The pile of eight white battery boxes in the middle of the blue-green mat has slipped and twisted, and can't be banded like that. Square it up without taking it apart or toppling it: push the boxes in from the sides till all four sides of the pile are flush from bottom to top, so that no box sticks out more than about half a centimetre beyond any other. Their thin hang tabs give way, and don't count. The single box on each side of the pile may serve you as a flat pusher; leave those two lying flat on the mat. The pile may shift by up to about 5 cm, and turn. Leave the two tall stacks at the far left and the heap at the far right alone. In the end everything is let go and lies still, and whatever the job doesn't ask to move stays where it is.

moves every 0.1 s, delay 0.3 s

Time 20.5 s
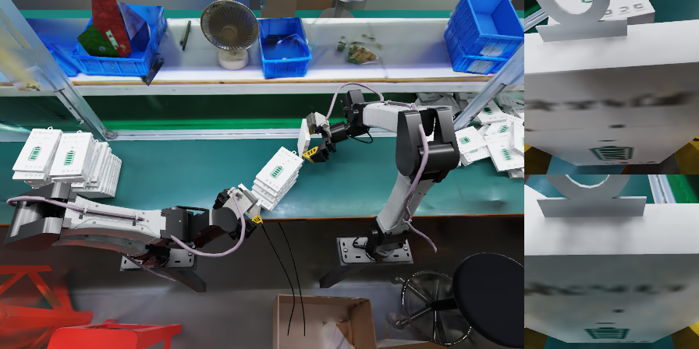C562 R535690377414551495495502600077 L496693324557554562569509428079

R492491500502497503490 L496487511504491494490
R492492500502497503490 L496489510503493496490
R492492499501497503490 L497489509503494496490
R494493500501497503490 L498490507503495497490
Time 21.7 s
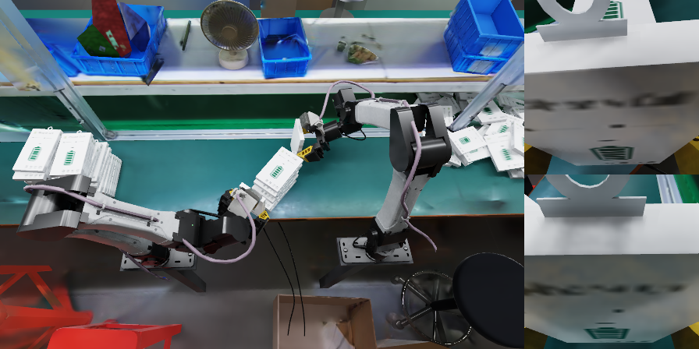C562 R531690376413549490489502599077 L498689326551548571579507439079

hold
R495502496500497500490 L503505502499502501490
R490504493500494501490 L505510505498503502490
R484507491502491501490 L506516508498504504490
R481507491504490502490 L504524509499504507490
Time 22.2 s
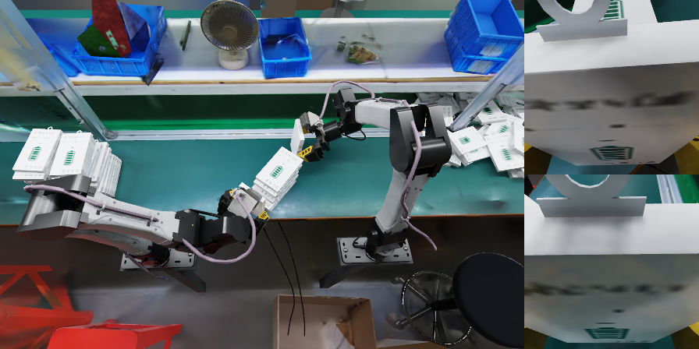C562 R531690376413549489489502599077 L498689326551549571579507439079

R485507491503492501490 L504522504499505506490
R489510489500494500490 L502521500499505506490
R494511492499497499490 L499519500499503505490
R497511494 L497518501499502504490
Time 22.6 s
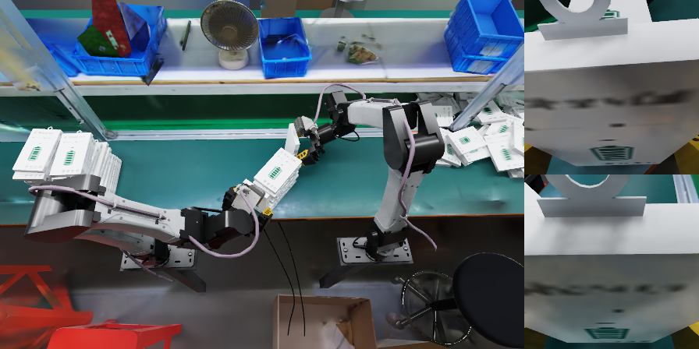C562 R526692373414548483481501598077 L501690329552548571579505439079

R499509495499499497490 L495518502499500504490
R500509495498499497490 L493517502499500504490
R500509494498499497490 L493517501498500504490
R500509495498499497490 L493517501498500505490
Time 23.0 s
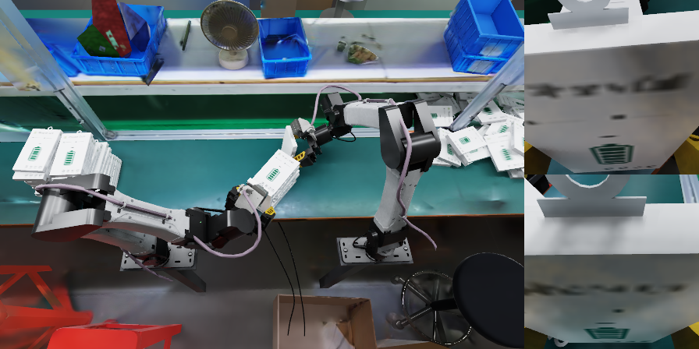C562 R524693373414547481478500598077 L503690330553546571578505438078

R499509495498499497490 L493517501498500505490
R499509495499499497490 L493517501498500505490
R500508495499500497490 L493517501498500505490
R500508495498500497490 L493517501498500505490
R500508494498500497490 L493517501498500505490
R500507495498500497490 L493517501498500505490
R500507495498499497490 L493516501498500505490
R501497499500500498490 L491511500501500502490
R502487505503500499490 L490505498504500499490
R502486505503500499490 L488506500506500499490
R501486505503500500490 L485506502507499500490
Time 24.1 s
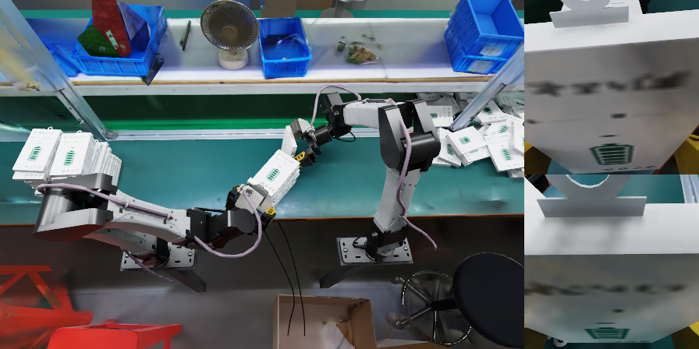C562 R524693373414547480478500598077 L503690330553546571579505438078

R501494504502500501490 L485510502506499503490
R502501502501501501490 L486512503504498505490
R502504501500501501490 L489515501502499505490
R503507498 L491517500501500504490
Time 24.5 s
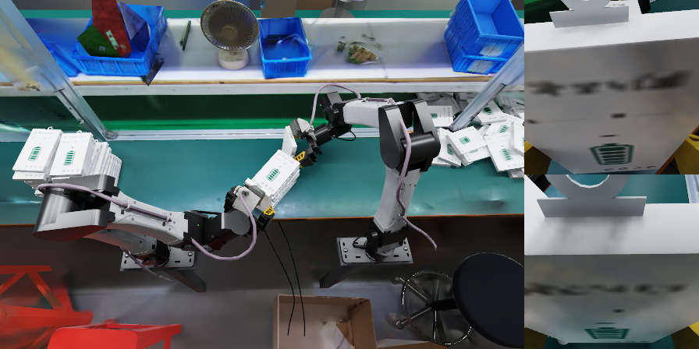C562 R525693372415549479477502597077 L502690330556540573579502438078

R503506498 L492518499501501504490
R503505498 L493518497500502505490
R503504498 L493518497500502506490
R503504498 L493517497499502506490
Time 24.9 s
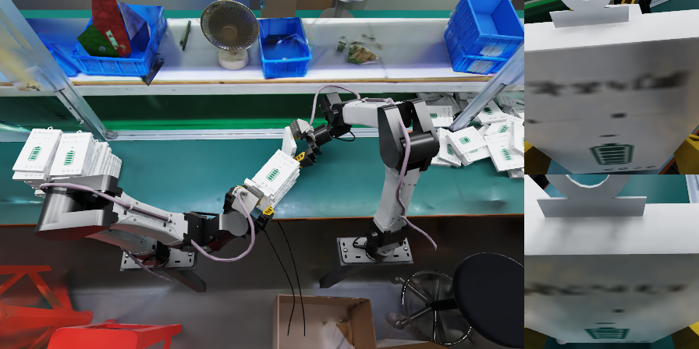C562 R525694372415549479477501597077 L502690330556538574579502439078

R503503498 L493517498499502506490
R503503498 L493517498499502506490
R503503498 L493515497499502506490
R503502499 L494515497499502505490
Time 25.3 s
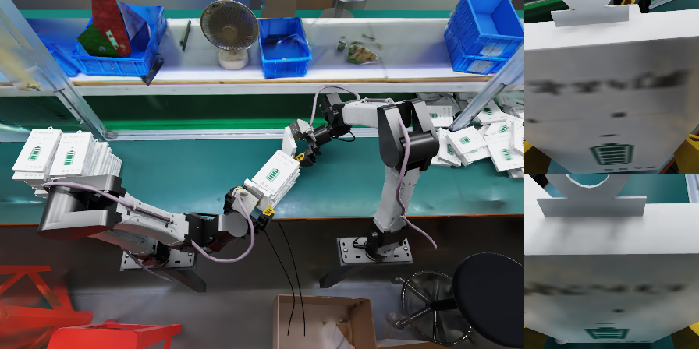C562 R525694372415549480477501597077 L502690330556537574579502439078

R502501500 L494512498500502504490
L496509498500502503490
L498503499
hold
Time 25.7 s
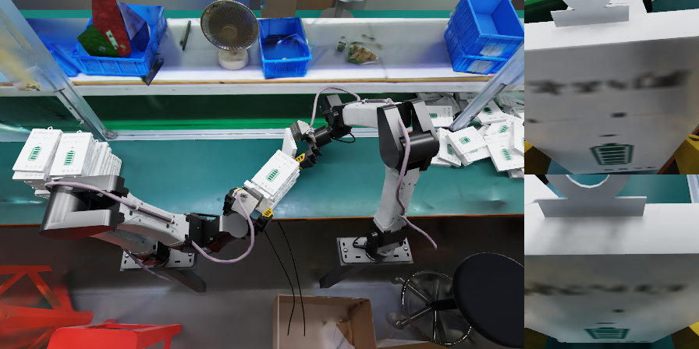C562 R525695372415549479477502597077 L501693329556540573579504438078

hold
hold
hold
hold
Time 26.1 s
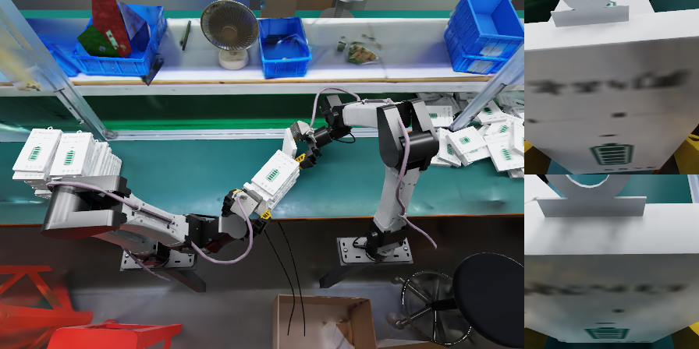C562 R525695372415549479477502597077 L501695329556541572577505437078

R493498492499497500490
R487498485499495501490
R481498480498493501490
R474497474498490501490
R472496473498489502490
R471495471497489502490 L501498500
R471495470496489503490 L502497501500499499490
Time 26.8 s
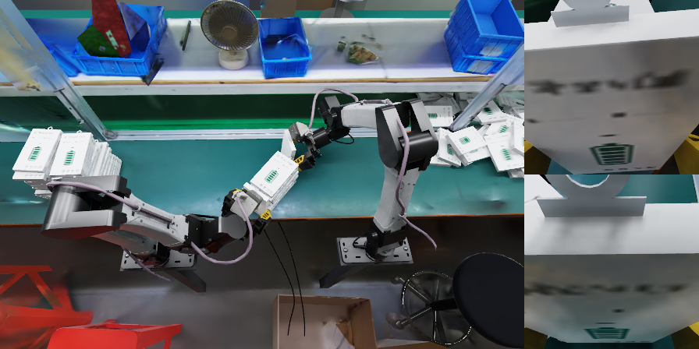C562 R524696370416549477475502597077 L500695329556541572577506437078

R471494469495489503490 L503495502500498498490
R475494470494491504490 L504492504501497497490
R476493469493491505490 L504490506501497496490
R475492467492491505490 L505488507501496495490
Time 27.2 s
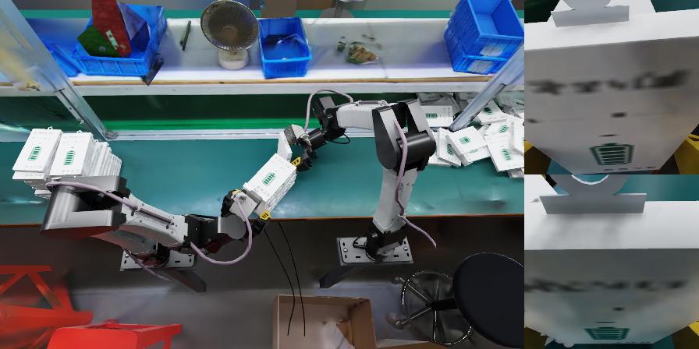C562 R521696368417550475472501596077 L500695329556541572577506437078

R474492465491490506490 L505485509502495495490
R473490463490490507490 L506483509502495494490
R472489462489490507490 L506482510502494493490
R471488461489490508490 L506481511502494493490
R470487460488489508490 L507479511503493492490
R471487460488489508490 L507479511503493492490
R471487460488489508490 L506480511503494493490
R471487460488489508490 L506480511503494493490
R471487460488490509490 L507480511503493493490
R471487460488490509490 L506480511503493493490
R471487460488490508490 L507479511503494492490
R471487460488490508490 L507479511503494493490
R471487460488490508490 L506480511503494493490
R471484455485490510490 L511475514502494492490
R470482451482490511490 L515472517502495492490
R469477451482491513490 L517468520503494491490
R468473452483491514490 L518465523503493490490
R471469455483491514490 L517463523504492490490
R500500500500500500490 L500500500500500500490
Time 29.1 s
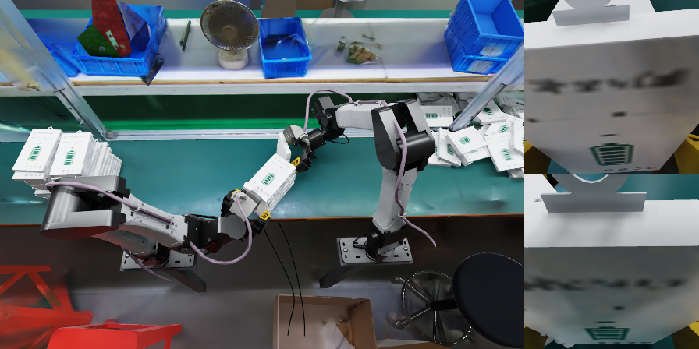C562 R520696368417549474471501596077 L500695329556541572577506437078

R500500500500500500490 L500500500
R498499497 L500498502
R497499497 L501497502
R497499497 L501497502
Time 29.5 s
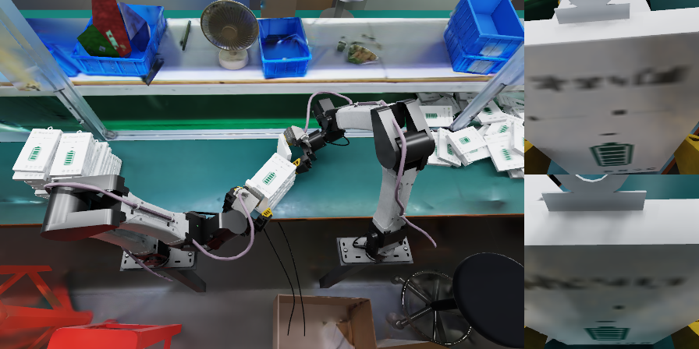C562 R521696368416548474472502596077 L501694330556541571577506436078

R499490501499501503490 L498497499501501499490
R500481505500503505490 L495497496501502500490
R501481507500504504490 L493495496501502498490
R502480507500504503490 L493493497501502497490
R502481507500504502490 L495493498501501497490
R503482508502504501490 L497492498501501497490
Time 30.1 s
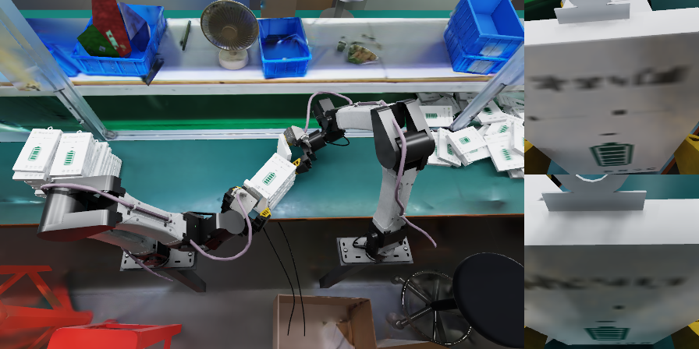C562 R521696367416547474472503596077 L500693330557540572577506436078

R502483507503503501490 L499496498
R501483506503502501490 L499499499
R501483506504502501490
R501483507504502502490
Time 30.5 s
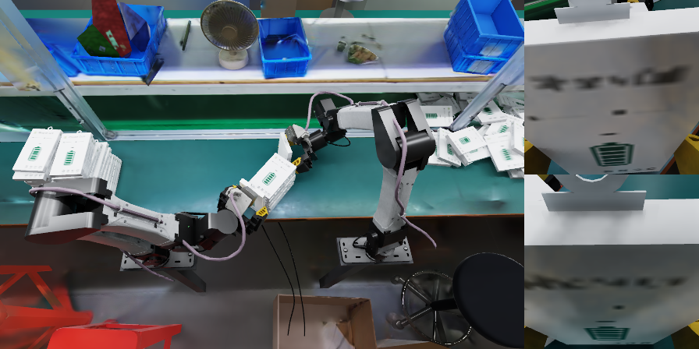C562 R521696368415546475474506596077 L498691330559537572576503435078

R501483507504502502490
R500486505504501501490
R499491504
R499495503
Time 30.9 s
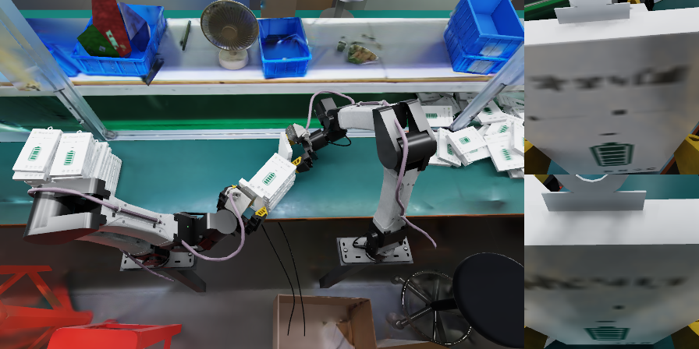C562 R522695368415546476475506597077 L498691330559537572576504435078

R499497503
R499498503
R499498503
R499498503
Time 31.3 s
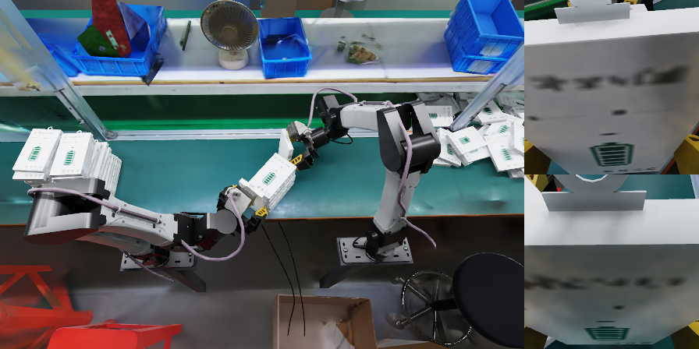C562 R522692369414546477476503597077 L498690330559537572576503435078

R499498502
R500499501
R500499501
hold
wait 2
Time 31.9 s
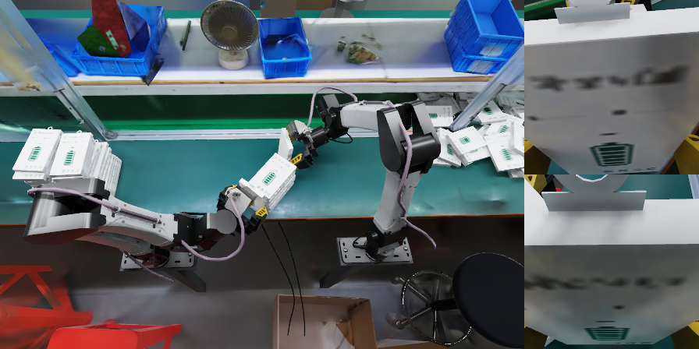C562 R522692369414546478476503597077 L498690330559537571576503435078

hold
R503509499498500499490 L502504502500501502490
R505518498497501497490 L505509504500502503490
R505517499499501498490 L505512503500502504490
R504517499 L502514502500502504490
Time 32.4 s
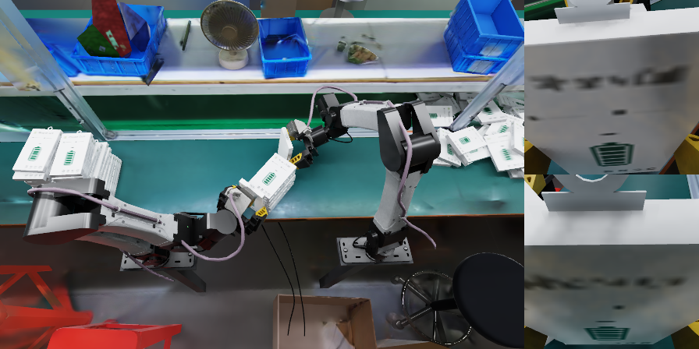C562 R521692370414546478476502597077 L498691330560537571576504435078

R503516498498500498490 L500509504
R502515497498500499490 L499506505500498501490
R502514498 L498504506
R502514497 L498501506500497499490
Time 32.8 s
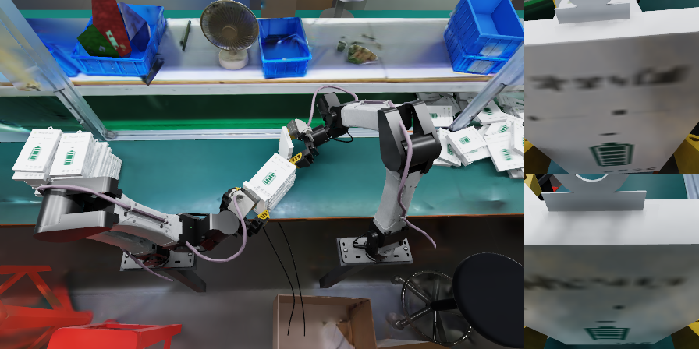C562 R522692371414546479477501597077 L500693329561539569573505432078

R502514497 L499500506501497498490
R502514496 L498501506500497499490
R502514496 L497503506500497501490
R502514496 L497501506500497500490
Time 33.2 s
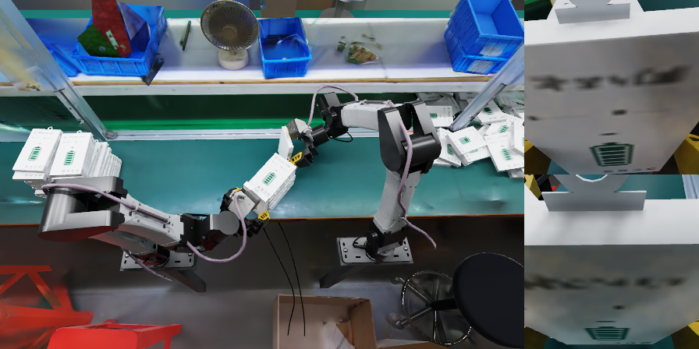C562 R522692371414546480477500597077 L500694329562538569573505431078

R502514496 L498500504
R502514496497500499490 L499500502
R502512496497500499490
R501507497
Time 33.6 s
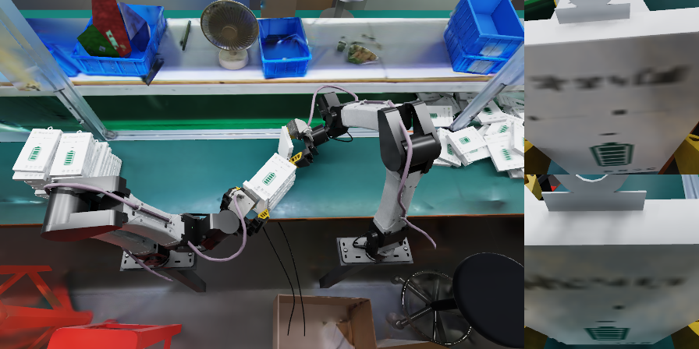C562 R522692371414546480477499597077 L500695330561539569574505433078

R501503499
hold
hold
R493500492499497501490
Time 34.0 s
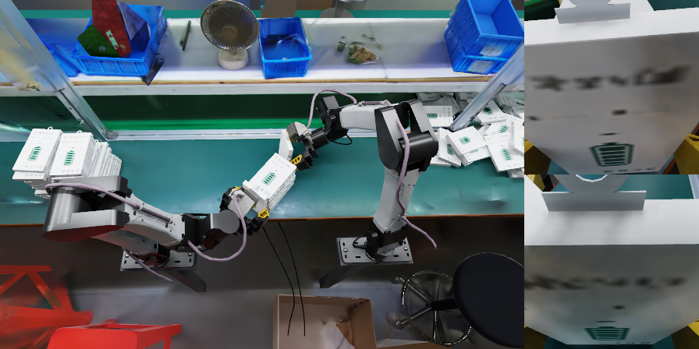C562 R522695370414546478477502597077 L500695330560538570574506433078

R485500484498494501490
R480499479498492502490
R476497475497491503490
R481496478497493503490 L501498501
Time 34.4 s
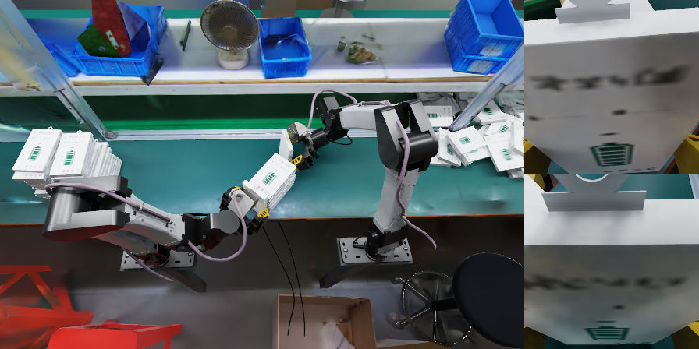C562 R522695370414546478476502597077 L500694330560538570575505434078

R482496477495493503490 L502496502501499499490
R481495475494493504490 L503492504501498498490
R480494473493492505490 L503490506502497497490
R479491470492492505490 L505484507502497495490
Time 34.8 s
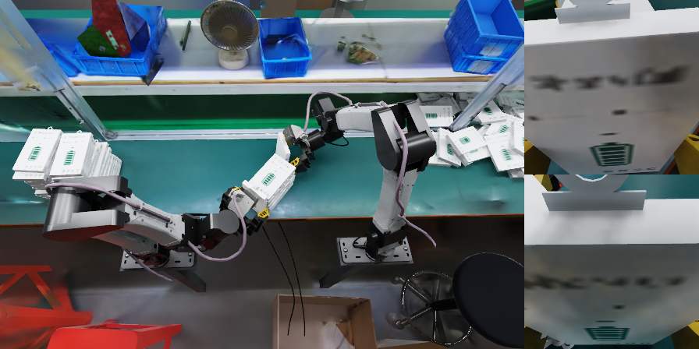C562 R520695368415546475473502596077 L500694331560538570575505434078

R477489468491491506490 L506480508503496494490
R476485467491491508490 L507475509503496493490
R475481466490491509490 L509471510503495491490
R475480466489491509490 L510469509503496490490
R475478465489491510490 L511467510504495489490
R475478466489491510490 L511467510504495490490
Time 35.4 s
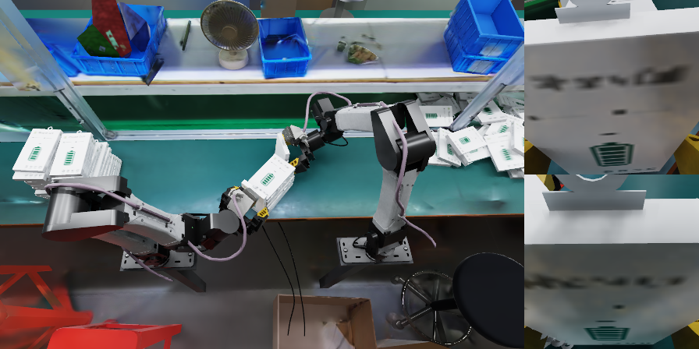C562 R519695367415546475472502596077 L499694331559538571576505435078

R476478466489491510490 L511468510504495490490
R476478466489491510490 L511468510504495489490
R476478466489491510490 L511468511504495489490
R476478466489491510490 L511468511504495490490
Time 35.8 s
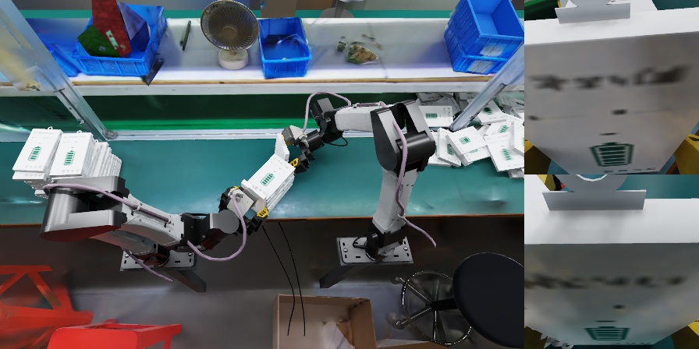C562 R519695367415546475472501596077 L499694331559538571575506434078

R476478466489491510490 L511468511504495490490
R476478466489491510490 L511468511504495489490
R476478466489491510490 L511468511504495489490
R482483477492493508490 L508475507503496491490
R487488487495495506490 L505482503502497493490
R492491495498497504490 L501488500501497495490
R497494503500499502490 L496495498501498498490
R501494503500499501490 L496498495500500500490
R505492502501500500490 L496503492500503503490
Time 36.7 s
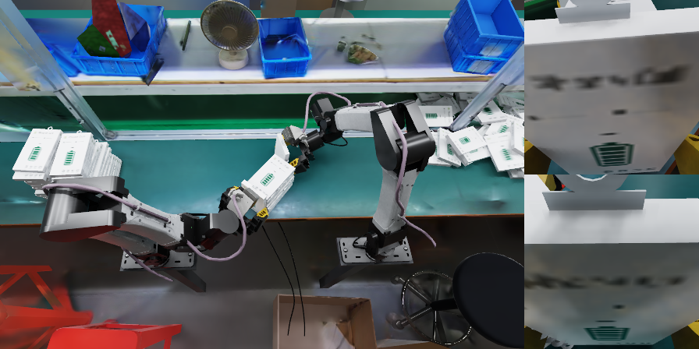C562 R519695367415546474472501596077 L499694331559538571575506434078

R507492504501502500490 L497503488499509504490
R509492508502505499490 L496502485499513505490
R518489506501509499490 L498480484499523502490
R524486501500512499490 L500460483500531498490
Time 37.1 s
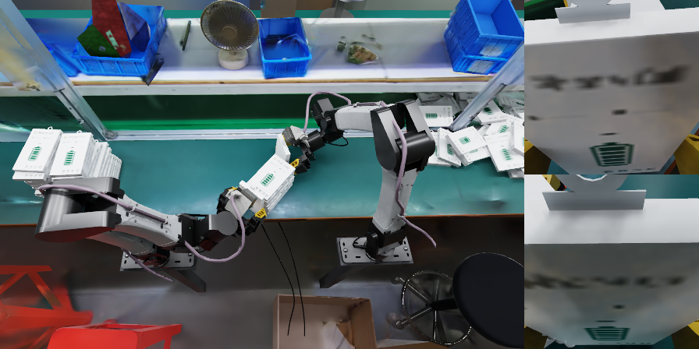C562 R520695367415546474471502596077 L497695330558539572576507435078

R526480498501515499490 L501450486501536492490
R525478497501517499490 L502454485503541491490
R518480490499517499490 L505461489507542491490
R512483484496516499490 L508461491511543490490
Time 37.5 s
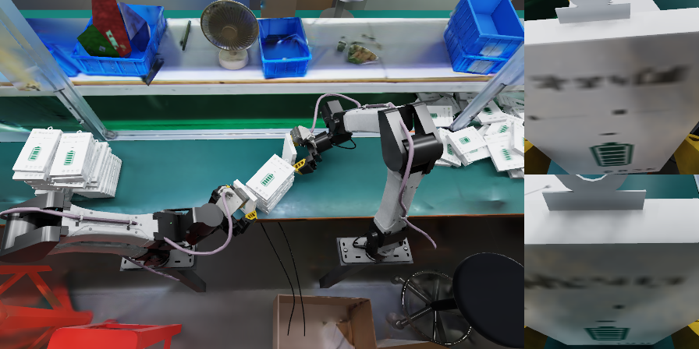C562 R526696368414547481480502598077 L492690329566543561565507425078

R509486476494518499490 L507475495511545492490
R509487471494521499490 L503490500511545495490
R509490467493526499490 L502500506508546496490
R509493467491530499490 L503495512509547493490
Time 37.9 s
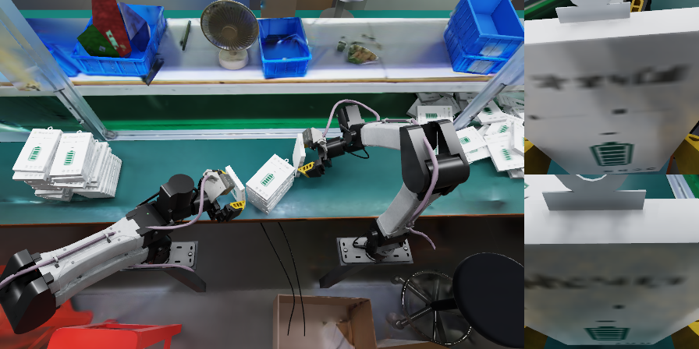C562 R532692364412547497496499600077 L487683335581537546548505412078

R503496468491533500490 L515482518512547489490
R498498472492534501490 L525474521516546486490
R496501480493534501490 L529471523519542485490
R497504489493535501490 L527476526521537486490
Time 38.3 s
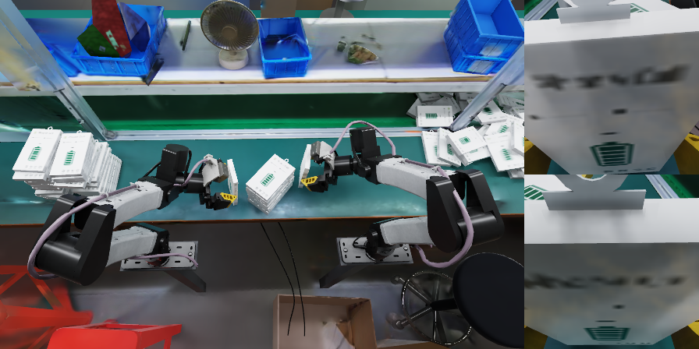C562 R535689352414547518519497598077 L484692342589545513517495402078

R492502496495533502490 L527483524520534486490
R488497499499532503490 L528489521518533486490
R487497498499523502490 L527492519515525487490
R489500495499515501490 L525495519513518487490
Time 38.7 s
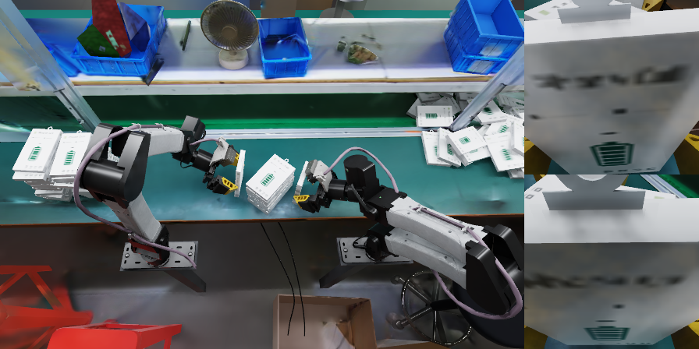C562 R531690339420548535539499592077 L489691348587543476478489403078

R496500502500512501490 L518492513509510490490
R500497505501509502490 L512491507507505491490
R503495507501508502490 L509490503504502493490
R501493506501506503490 L508489502502502494490
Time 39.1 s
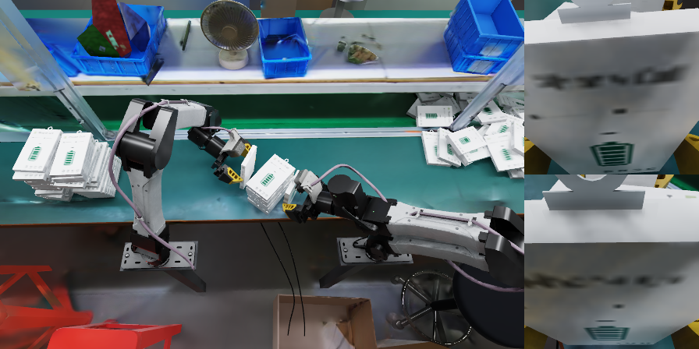C562 R524691333424549543549500587077 L495692354581540457455496411078

R500492504501505503490 L508489502501501494490
R500493503501504503490 L509490502501501494490
R500493503501503502490 L508492502501500495490
R500494502 L506493501500500496490
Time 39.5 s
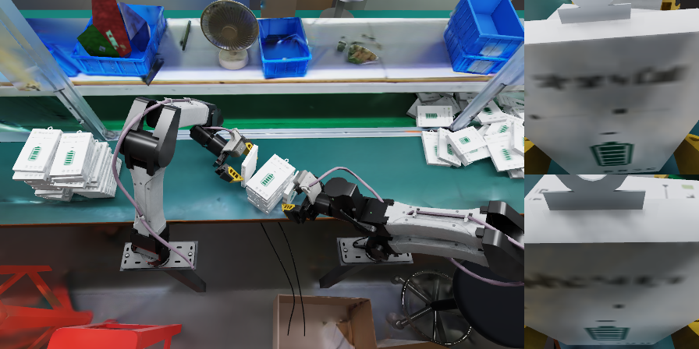C562 R525692334427550546553500585077 L495692355580541456452500412078

R499495501 L503495501499499497490
R499496501 L502497501
R499497500
R498497500
